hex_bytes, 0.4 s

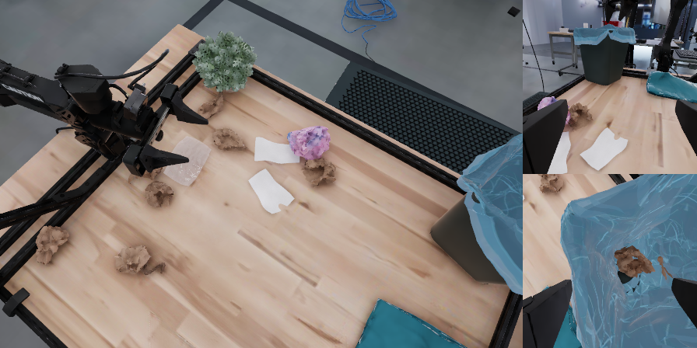R 398 435 137, -20 92 33, 94 10 31, 78. L -133 527 306, 95 2 -31, -31 -5 -95, 80. Camera 710, -1 91 41, 100 1 0

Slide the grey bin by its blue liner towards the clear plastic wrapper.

6FC65C82D8C08943B2002800800800800800800000
